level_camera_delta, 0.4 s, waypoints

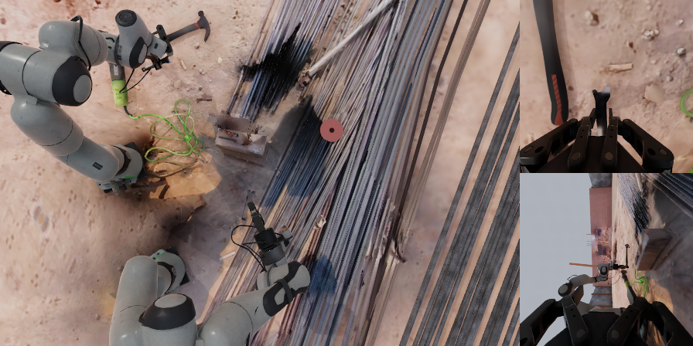R -29 1070 -27, -40 0 92, 0 100 0, 88. L -447 1287 591, -2 100 1, 40 1 -92, 29. Camera 1305, 1 100 7, 100 -1 0

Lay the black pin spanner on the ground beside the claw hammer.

R499498498500500500500 L501512500499500498476
